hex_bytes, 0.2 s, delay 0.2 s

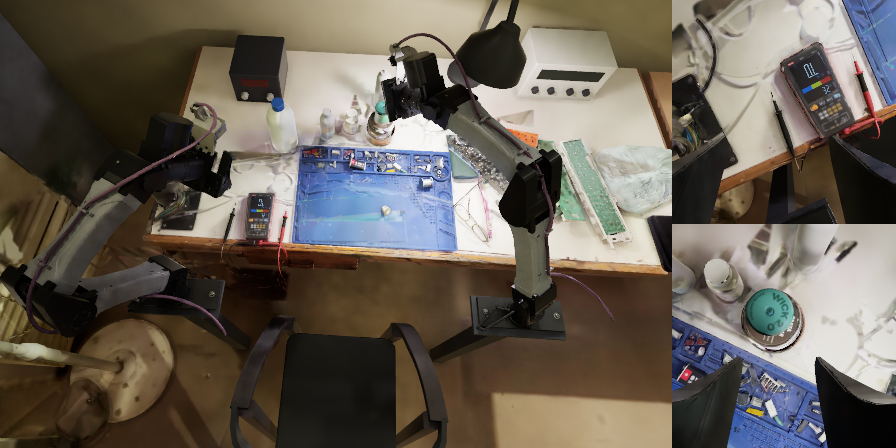R 167 802 717, -28 62 74, 92 -4 39, 55. L -271 772 479, 32 74 59, 88 0 -48, 75. Camera 984, 1 91 42, 100 -1 0

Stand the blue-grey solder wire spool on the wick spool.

7177DD7BF8A772767D5FC80080080080080080023F
